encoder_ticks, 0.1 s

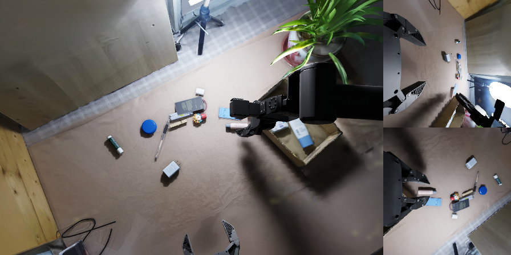R joints -61 -28 72 -91 -56 71 6, 479 -30 72, 16 30 -94, 87 -49 0, 42. L joints 59 15 2 -142 10 25 3, 260 223 91, 80 -11 -59, -13 -99 1, 108. Camera 365 207 994, 18 -10 -98, -46 -89 0
1355,1735,2863,1014,1411,2853,2115,42,2722,2220,2073,430,2162,2327,2076,108

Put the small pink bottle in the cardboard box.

1353,1732,2863,1014,1411,2852,2117,41,2722,2220,2073,430,2162,2327,2076,108
